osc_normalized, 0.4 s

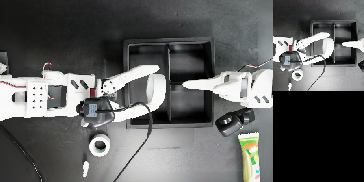R 3 -44 107, 1 100 3, -1 3 -100, 75. L -9 26 114, -6 -98 -17, -100 6 2, 47. Camera 36 62 522, -10 -3 -99, 1 -100 3

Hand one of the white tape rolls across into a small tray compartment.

[-0.004, 0.002, 0.000, 0.000, 0.000, 0.000, -0.37, 0.018, -0.058, 0.014, -0.125, -0.012, 0.014, 0.48]
